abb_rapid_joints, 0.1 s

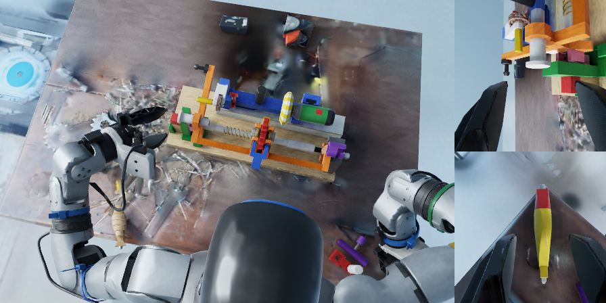R joints -97 -71 119 -18 -49 -78 35, 96 -272 42, -42 -41 -81, -66 75 -4, 44. L joints 4 52 36 -11 -2 -34 -67, 258 211 143, 66 -64 -39, -50 1 -87, 55. Camera -1 41 859, 31 6 -95, 19 -98 0
T_ROB_R: MoveAbsJ [-97.0,-71.4,118.6,-18.5,-49.0,-77.9,35.1], vmax, fine, tool0;
T_ROB_R: g_MoveTo 43.9;
T_ROB_L: MoveAbsJ [4.4,51.8,35.9,-10.5,-1.8,-34.4,-67.2], vmax, fine, tool0;
T_ROB_L: g_MoveTo 55.3;

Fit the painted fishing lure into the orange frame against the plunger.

T_ROB_R: MoveAbsJ [-91.3,-73.5,116.3,-19.8,-56.7,-77.0,31.1], vmax, fine, tool0;
T_ROB_R: g_MoveTo 44.0;
T_ROB_L: MoveAbsJ [0.8,50.2,31.2,-10.8,2.6,-32.9,-64.7], vmax, fine, tool0;
T_ROB_L: g_MoveTo 56.2;
